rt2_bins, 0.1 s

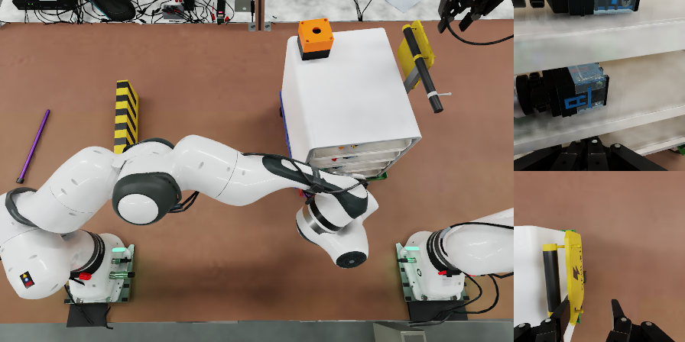R 494 -456 465, 0 -1 -100, 8 -100 1, 49. L 245 -227 127, 82 -12 -55, -15 -99 0, 0. Camera -98 20 1039, 36 0 -93, -1 -100 -1

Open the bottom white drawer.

0 128 128 128 128 128 128 113 123 127 127 129 128 125 254
